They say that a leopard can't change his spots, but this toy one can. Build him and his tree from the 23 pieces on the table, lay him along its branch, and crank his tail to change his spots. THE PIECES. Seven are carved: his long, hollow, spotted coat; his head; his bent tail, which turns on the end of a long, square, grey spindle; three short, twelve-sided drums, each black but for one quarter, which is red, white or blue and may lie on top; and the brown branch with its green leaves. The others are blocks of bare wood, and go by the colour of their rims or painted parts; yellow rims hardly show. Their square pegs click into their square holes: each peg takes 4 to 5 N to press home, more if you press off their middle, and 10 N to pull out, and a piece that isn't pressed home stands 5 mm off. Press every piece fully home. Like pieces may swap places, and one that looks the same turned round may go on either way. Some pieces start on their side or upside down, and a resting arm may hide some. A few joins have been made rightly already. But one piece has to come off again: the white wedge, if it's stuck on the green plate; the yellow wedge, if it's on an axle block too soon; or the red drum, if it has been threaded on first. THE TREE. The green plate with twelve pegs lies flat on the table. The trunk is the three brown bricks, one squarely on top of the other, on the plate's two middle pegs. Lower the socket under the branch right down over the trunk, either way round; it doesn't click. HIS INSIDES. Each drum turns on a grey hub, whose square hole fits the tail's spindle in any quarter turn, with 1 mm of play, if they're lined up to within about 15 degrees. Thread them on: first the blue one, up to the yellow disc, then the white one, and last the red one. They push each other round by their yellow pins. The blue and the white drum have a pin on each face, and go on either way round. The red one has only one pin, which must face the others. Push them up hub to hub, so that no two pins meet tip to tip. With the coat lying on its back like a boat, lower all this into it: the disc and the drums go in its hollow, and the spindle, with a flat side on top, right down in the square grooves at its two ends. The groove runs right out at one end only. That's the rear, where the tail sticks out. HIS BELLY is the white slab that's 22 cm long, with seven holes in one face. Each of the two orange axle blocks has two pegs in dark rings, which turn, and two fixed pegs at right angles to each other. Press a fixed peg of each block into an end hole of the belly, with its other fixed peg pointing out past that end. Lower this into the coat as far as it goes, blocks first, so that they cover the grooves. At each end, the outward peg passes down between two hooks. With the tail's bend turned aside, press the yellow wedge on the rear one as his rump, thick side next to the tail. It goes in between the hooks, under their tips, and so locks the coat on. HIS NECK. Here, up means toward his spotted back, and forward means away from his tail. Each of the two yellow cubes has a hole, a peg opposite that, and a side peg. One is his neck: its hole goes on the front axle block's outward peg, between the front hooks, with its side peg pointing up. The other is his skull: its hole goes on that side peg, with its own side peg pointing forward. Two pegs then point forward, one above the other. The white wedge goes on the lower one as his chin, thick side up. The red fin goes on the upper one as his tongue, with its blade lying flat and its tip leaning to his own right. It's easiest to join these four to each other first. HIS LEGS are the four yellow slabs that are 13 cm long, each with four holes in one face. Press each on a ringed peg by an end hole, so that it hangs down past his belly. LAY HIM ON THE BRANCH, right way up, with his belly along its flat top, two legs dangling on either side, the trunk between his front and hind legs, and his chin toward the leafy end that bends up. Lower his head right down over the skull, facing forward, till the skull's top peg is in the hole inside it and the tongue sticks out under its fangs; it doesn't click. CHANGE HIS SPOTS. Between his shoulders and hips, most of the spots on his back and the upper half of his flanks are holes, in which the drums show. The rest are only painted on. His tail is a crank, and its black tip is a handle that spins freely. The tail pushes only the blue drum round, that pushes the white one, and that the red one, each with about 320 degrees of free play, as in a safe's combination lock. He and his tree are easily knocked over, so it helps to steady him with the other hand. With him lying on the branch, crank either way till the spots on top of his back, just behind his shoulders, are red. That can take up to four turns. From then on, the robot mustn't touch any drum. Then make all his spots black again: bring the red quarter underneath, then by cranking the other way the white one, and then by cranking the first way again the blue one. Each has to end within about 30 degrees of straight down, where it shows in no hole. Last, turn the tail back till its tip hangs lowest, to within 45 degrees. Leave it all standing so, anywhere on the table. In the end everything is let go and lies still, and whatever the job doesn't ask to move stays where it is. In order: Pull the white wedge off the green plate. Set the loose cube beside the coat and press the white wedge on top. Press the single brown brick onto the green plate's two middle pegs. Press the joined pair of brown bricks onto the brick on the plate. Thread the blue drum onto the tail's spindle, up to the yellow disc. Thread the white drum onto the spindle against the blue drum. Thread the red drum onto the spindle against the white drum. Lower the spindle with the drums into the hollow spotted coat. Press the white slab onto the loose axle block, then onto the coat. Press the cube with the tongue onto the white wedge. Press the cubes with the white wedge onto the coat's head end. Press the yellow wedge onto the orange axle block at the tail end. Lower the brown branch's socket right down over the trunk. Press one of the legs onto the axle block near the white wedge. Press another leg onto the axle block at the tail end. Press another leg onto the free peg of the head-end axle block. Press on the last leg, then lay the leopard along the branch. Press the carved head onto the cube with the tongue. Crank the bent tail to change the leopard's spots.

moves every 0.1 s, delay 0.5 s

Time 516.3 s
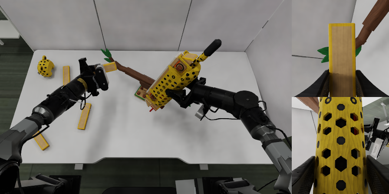C564 R522645330423539550439475425063 L459662359526556579520577439031

L529494470510522507490
L529496469510522507490
L529497467510522507490
L528498465511522507490
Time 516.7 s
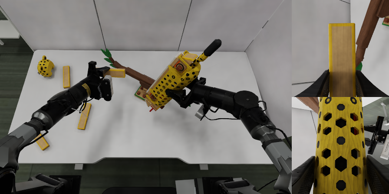C564 R522645330423539550439475425063 L468659353540550577499584446031

L526499464511522507490
L525500463510522506490
L524501463509522506490
L522502466508520505490
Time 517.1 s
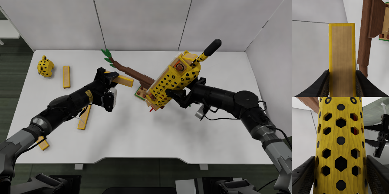C564 R522645330423539550439475425063 L477656345554544571481589459031

L517502473506516504490
L515504486504510502490
L513505496502506501490
L513507501501504501490
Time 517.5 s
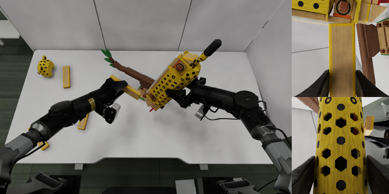C564 R522645330423539550439475425063 L485655335567540562467591476031

L512506504
L509503503
L508502503
L507502504
